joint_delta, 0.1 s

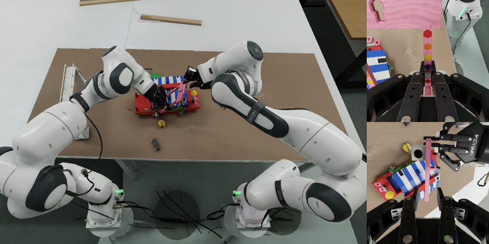R joints 37 -30 -3 -130 22 130 -141, 388 -40 368, 24 56 -79, 16 78 60, 35. L joints -22 -24 -8 -133 -42 110 85, 327 50 272, -18 -58 -79, -98 17 11, 11. Camera -189 -7 1126, 46 -1 -89, 0 -100 2

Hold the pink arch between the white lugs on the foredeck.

R499499500501499497501499 L501491496482483530491489
